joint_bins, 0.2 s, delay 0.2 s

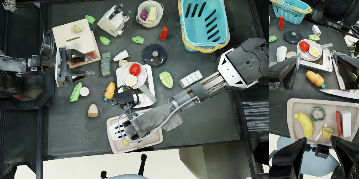R joints 23 38 -34 -4 80 101, -219 42 117, 1 13 -99, 24 -96 -12, 46. L joints -1 -40 76 -7 -24 -17, 5 163 187, 2 -98 -21, -92 -10 38, 60. Camera -219 24 783, 21 -1 -98, -9 -100 -1

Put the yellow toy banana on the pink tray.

done
